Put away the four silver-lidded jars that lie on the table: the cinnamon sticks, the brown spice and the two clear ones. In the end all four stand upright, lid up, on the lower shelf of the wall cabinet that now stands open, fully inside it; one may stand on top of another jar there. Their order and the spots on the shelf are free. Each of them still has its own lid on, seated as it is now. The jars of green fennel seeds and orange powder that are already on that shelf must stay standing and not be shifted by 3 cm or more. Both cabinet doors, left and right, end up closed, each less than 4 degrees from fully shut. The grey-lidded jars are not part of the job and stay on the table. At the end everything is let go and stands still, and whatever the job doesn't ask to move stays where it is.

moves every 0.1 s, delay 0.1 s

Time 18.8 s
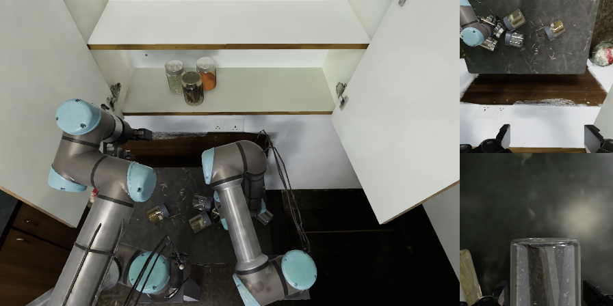C557 R494852367500600500434500425088 L423666372500588547400501498087

R500507500
R500504500
hold
hold
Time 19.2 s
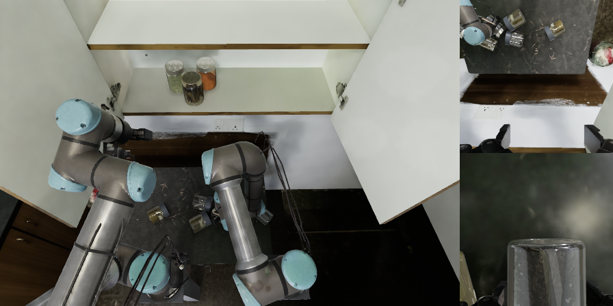C557 R494855367500600500434500425088 L423666372500588547400501498087

hold
hold
hold
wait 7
R500500500500500500460
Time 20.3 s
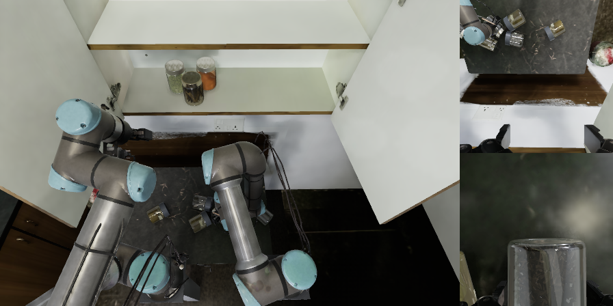C557 R494855367500600500434500425088 L423666372500588547400501498087

R500500500500500500460
R500489500500500500460
R500478500
R500456500501500500460
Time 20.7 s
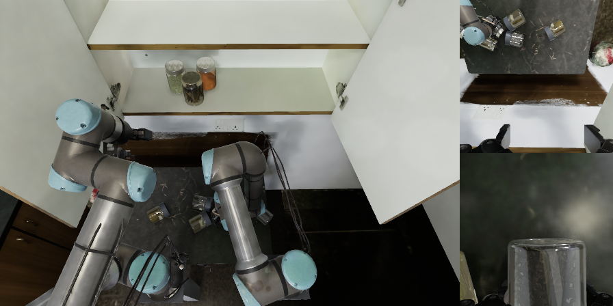C557 R494854367500600500434500425080 L423666372500588547400501498087

R500437500501500500460
R500417505505502501460
R501402510509504502490
R501392515515507504490
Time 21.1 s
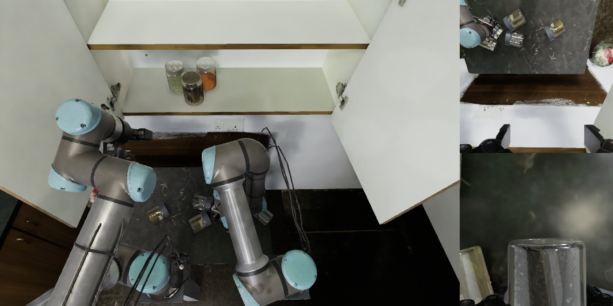C557 R494840368500600501434501425080 L423666372500588547400501498087

R502387519519509505490
R503385523523510507490
R503383527526511508490
R504383528528512510490
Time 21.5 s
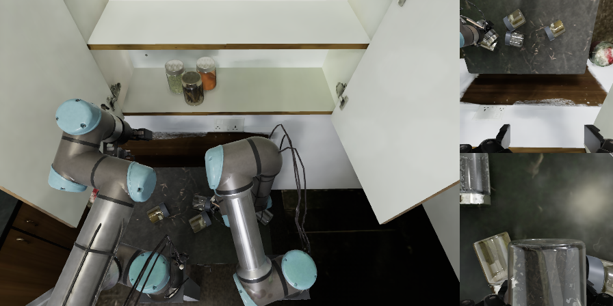C557 R494814372496599516429508430080 L423666372500588547400501498087

R504382530530512511490
R505382530531513512490
R505382531532512512490
R506381531532512513490
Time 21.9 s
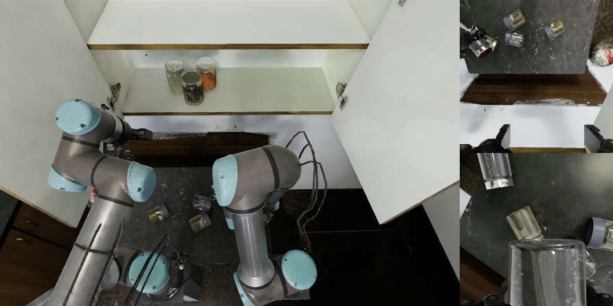C557 R495785379491591540421518441080 L423666372500588547400501498087

R506381531532512514490
R507381530532511515490
R507381530532511515490
R508380530531510516490
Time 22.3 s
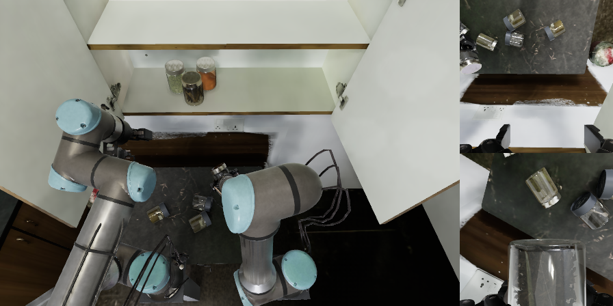C557 R496757387486576563414522455080 L423666372500588547400501498087

R508380529531510516490
R509380529530509517490
R509380529530509517490
R509379530530508517490
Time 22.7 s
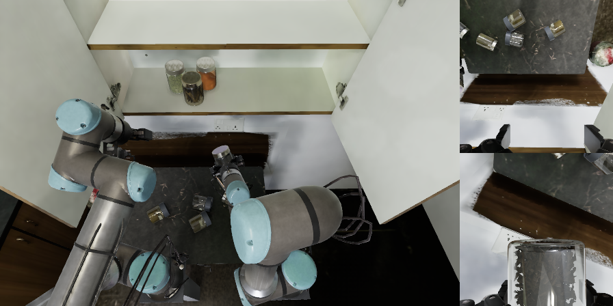C557 R498729394484556582408520468080 L423666372500588547400501498087

R510379530530507517490
R510379530529507518490
R511379529528506518490
R510384528527505517490
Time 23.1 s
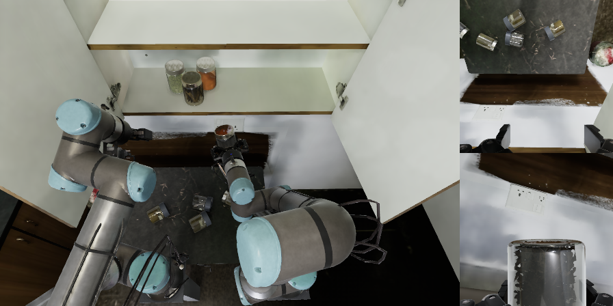C557 R500700402483531593403513478080 L423666372500588547400501498087

R510389527525504517490
R509406522521503514490
R508422518517502512490
R506446512512501508490
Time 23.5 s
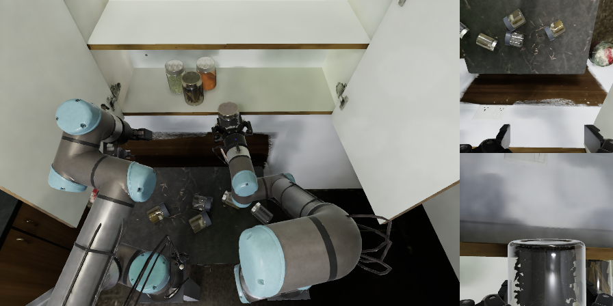C557 R502674408484509598401504483080 L423666372500588547400501498087

R504466508508501505490
R503481504505500503490
R502490502
R501495502
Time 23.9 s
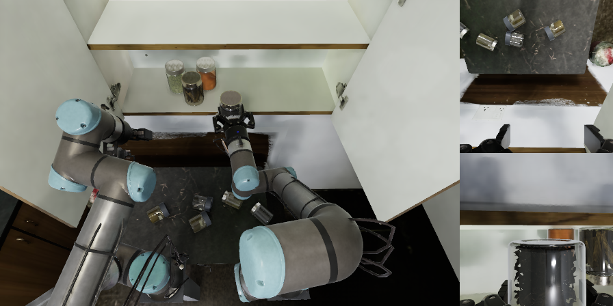C557 R503664410484501599401500484080 L423666372500588547400501498087

R501497501
R500498501
hold
hold
